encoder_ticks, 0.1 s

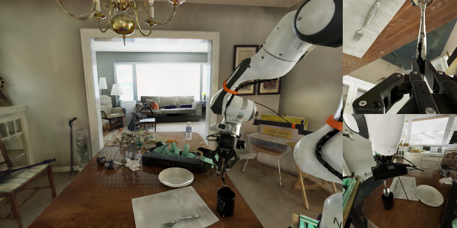R joints -86 -5 54 -143 35 113 -147, 358 -96 231, -6 56 -82, -100 -4 4, 16. Camera 127 535 605, 61 -77 -18, -79 -62 0
1071,1995,2668,416,2441,3339,377,16

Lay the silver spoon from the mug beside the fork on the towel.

1072,1978,2662,420,2469,3308,350,0
